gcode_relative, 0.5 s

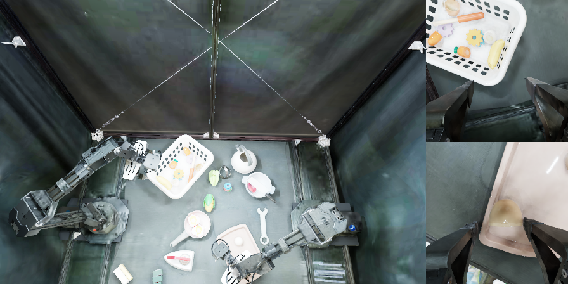R -198 -110 36, 1 2 -100, 72 -70 -1, 53. L 159 250 247, 1 -34 -94, -97 24 -9, 62. Camera -219 15 1247, 45 -2 -89, 1 -100 3

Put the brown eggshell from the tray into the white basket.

T1 G91 G1 X-0.1 Y-0.6 Z-0.9 A0.0 B0.0 C0.0 S52.4
